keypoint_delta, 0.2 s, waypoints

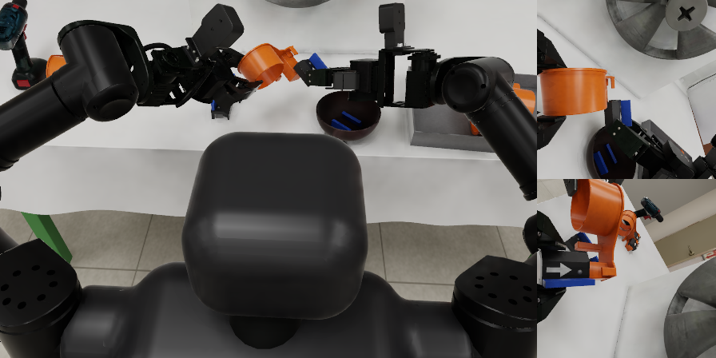R 86 564 792, -80 30 52, 61 39 69, 38. L -46 532 759, 60 42 68, 51 44 -74, 47. Camera 685, -1 74 68, 100 2 0

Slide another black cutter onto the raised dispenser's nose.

R505502500524511530478482477 L505499497477483531522522467
